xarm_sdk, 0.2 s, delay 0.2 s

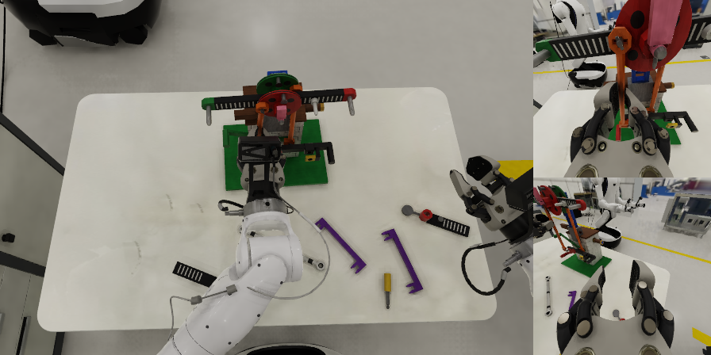R 452 -315 260, 87 49 -4, 49 -87 0, 40. L 557 45 243, 100 1 -1, 1 -100 -10, 9. Camera 186 53 897, 39 -2 -92, -6 -100 0
right.set_servo_cartesian([452.0, -314.8, 260.5, -178.6, -87.7, 28.0])
right.set_gripper_position(269)
left.set_servo_cartesian([557.2, 44.6, 243.1, -96.9, -84.5, -82.5])
left.set_gripper_position(61)

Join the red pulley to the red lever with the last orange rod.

right.set_servo_cartesian([451.9, -314.7, 260.4, -177.4, -87.6, 26.8])
right.set_gripper_position(271)
left.set_servo_cartesian([557.3, 40.1, 239.0, -103.2, -89.0, -76.1])
left.set_gripper_position(0)
